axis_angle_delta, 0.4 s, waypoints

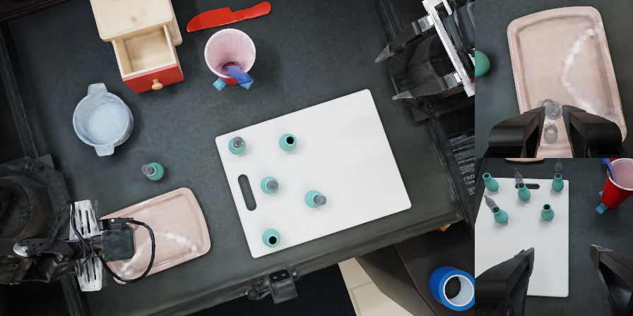R -15 -263 220, -5 76 -65, 100 7 0, 61. L -119 265 68, -6 -37 -93, -99 16 0, 19. Camera -106 25 753, 8 -3 -100, -32 -95 0

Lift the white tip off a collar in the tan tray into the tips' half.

right position: 0.0 0.0 0.0
left position: -3.7 0.0 -2.2; rotation: 0.10 -0.49 -0.87 0.6; gripper: 1.1
